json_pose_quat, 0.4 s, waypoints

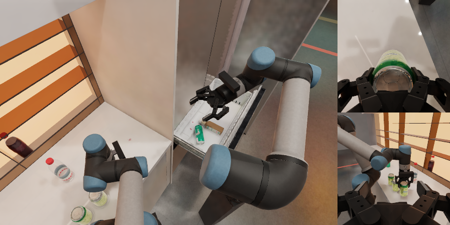R 245 -92 726, -6 97 -25, 100 6 0, 85. L 303 302 401, 3 -2 -100, -99 -11 -3, 62. Camera -126 198 1313, 55 -25 -79, -41 -91 0
{"right": {"position": [0.245, -0.092, 0.726], "rotation": [0.445, -0.542, -0.576, -0.420], "gripper": 0.085}, "left": {"position": [0.303, 0.302, 0.401], "rotation": [0.002, -0.746, 0.666, -0.019], "gripper": 0.062}}

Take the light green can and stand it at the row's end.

{"right": {"position": [0.246, -0.093, 0.726]}, "left": {"position": [0.285, 0.326, 0.381], "rotation": [0.001, -0.746, 0.666, 0.000], "gripper": 0.022}}
